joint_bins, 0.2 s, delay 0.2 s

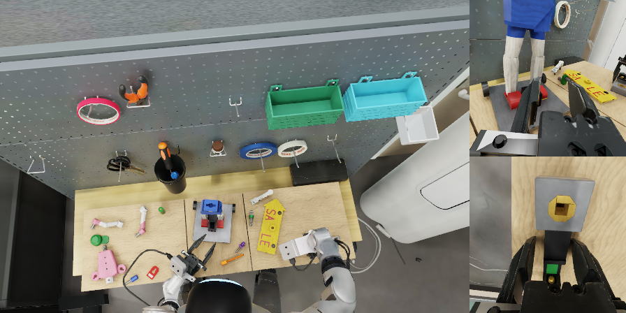R joints -35 -46 48 35 -28 -10 58, 240 -244 52, -1 1 -100, 95 32 -1, 41. L joints -1 6 -5 58 -15 -71 -41, 225 73 126, 83 -54 9, -55 -84 -1, 34. Camera 75 -10 1257, 36 2 -93, 8 -100 1

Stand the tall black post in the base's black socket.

125 128 128 136 128 121 127 128 128 128 128 128 128 128 128 109
